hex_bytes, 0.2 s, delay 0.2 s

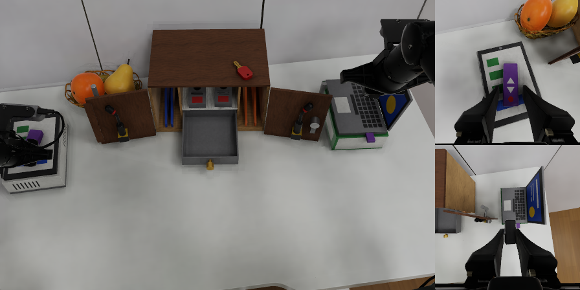R 297 647 571, -2 92 40, 100 2 2, 23. L -402 794 527, 7 83 56, 99 -1 -10, 44. Camera 869, 0 83 56, 100 0 0

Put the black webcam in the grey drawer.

70D5AD8B37C98227ECE688008008008008008008E6
